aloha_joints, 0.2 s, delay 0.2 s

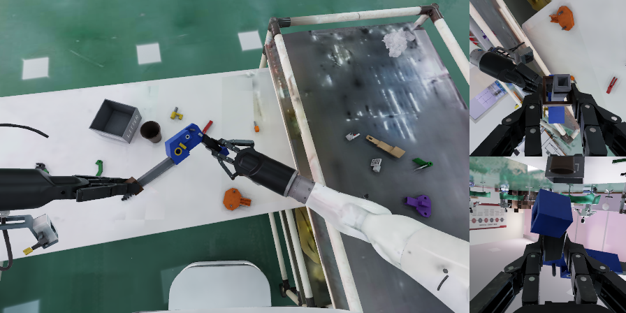R joints 45 -56 -66 54 4 -46 109, 376 29 201, 52 82 -25, -85 52 -7, 23. L joints -42 20 32 -64 43 78 149, 245 208 276, 14 -80 -58, 41 58 -70, 31. Camera 138 0 809, 32 -6 -95, -2 -100 5
[-0.727, 0.352, 0.566, -1.119, 0.753, 1.370, 2.597, 0.32, 0.787, -0.971, -1.148, 0.938, 0.068, -0.798, 1.894, 0.23]

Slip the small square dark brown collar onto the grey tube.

[-0.767, 0.375, 0.580, -1.136, 0.786, 1.351, 2.556, 0.00, 0.787, -0.971, -1.148, 0.938, 0.068, -0.798, 1.894, 0.00]
